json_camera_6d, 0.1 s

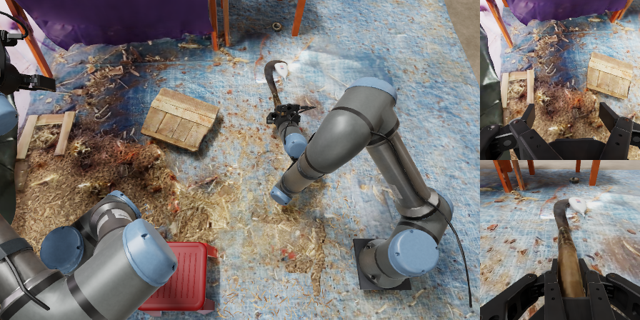R 165 -202 1319, -8 -53 85, 100 -7 5, 32. L -524 -186 819, -1 -5 100, 100 2 1, 88. Camera 1143, 2 -44 -90
{"right": {"position": [0.165, -0.202, 1.319], "rotation": [-0.029, -0.848, -0.529, 0.997, -0.065, 0.050], "gripper": 0.032}, "left": {"position": [-0.524, -0.186, 0.819], "rotation": [0.018, -0.999, -0.047, 1.000, 0.018, 0.008], "gripper": 0.088}}

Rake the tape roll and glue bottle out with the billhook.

{"right": {"position": [0.171, -0.189, 1.310], "rotation": [-0.027, -0.848, -0.530, 0.997, -0.064, 0.051], "gripper": 0.000}, "left": {"position": [-0.524, -0.186, 0.819], "rotation": [0.018, -0.999, -0.048, 1.000, 0.018, 0.008], "gripper": 0.088}}
